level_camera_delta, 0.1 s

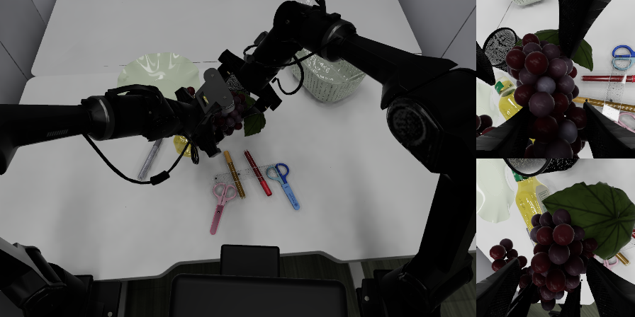R -4 517 473, -47 88 8, 75 44 -50, 69. L -44 545 430, 36 77 52, 48 32 -82, 52. Camera 697, 1 84 54, 100 -1 0

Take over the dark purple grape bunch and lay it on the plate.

R516479499500501499501 L500497502501500499459
